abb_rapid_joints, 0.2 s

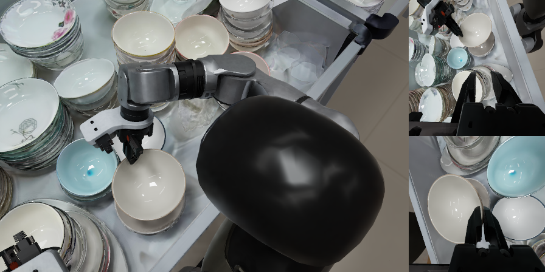R joints -88 -21 50 20 27 81 65, 280 39 151, -15 46 -88, 92 -25 -29, 3. L joints -64 120 -58 -2 -54 -31 -83, 195 222 256, 14 -57 -81, -92 24 -32, 25. Camera 21 116 759, 28 -31 -91, -74 -67 0
T_ROB_R: MoveAbsJ [-87.8,-21.1,50.2,20.2,27.4,80.8,64.8], vmax, fine, tool0;
T_ROB_R: g_MoveTo 2.7;
T_ROB_L: MoveAbsJ [-63.6,120.1,-58.4,-2.4,-54.4,-30.8,-83.3], vmax, fine, tool0;
T_ROB_L: g_MoveTo 24.9;

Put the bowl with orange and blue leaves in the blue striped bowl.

T_ROB_R: MoveAbsJ [-88.0,-19.7,49.9,21.7,27.5,79.5,65.1], vmax, fine, tool0;
T_ROB_R: g_MoveTo 0.0;
T_ROB_L: g_MoveTo 25.8;
